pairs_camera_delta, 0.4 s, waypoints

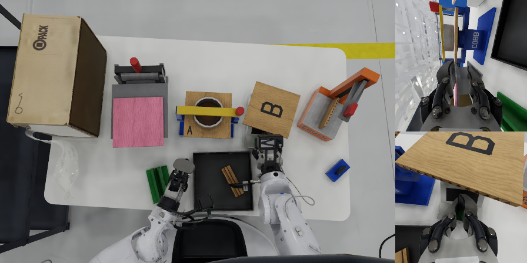R 210 14 942, -5 -81 59, 100 -5 1, 0. L -33 93 869, 37 -87 31, 8 36 93, 23. Camera 983, 0 -17 -99

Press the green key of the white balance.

R: position x=-1 y=-1 z=+6 rotation rx=+0.0 ry=-0.1 rz=-0.1 | L: position x=-55 y=-7 z=+1 rotation rx=+3.9 ry=-2.9 rz=-3.6 grip=+1
